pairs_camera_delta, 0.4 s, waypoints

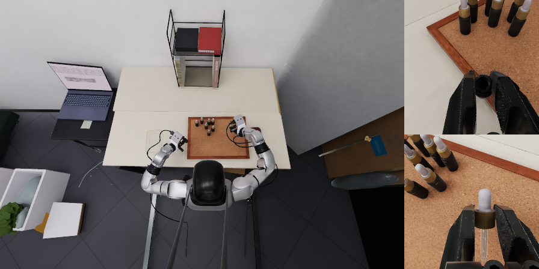R 184 -45 1010, -40 -27 88, 88 -38 28, 19. L -109 26 997, 52 -41 75, 79 56 -24, 15. Camera 1045, -1 -36 -93

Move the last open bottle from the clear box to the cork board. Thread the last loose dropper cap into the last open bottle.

R: position x=-6 y=-5 z=-24 rotation rx=+6.5 ry=-8.6 rz=-2.6 grip=-19 | L: position x=+55 y=+6 z=+17 rotation rx=-4.1 ry=-1.4 rz=+9.2 grip=-15
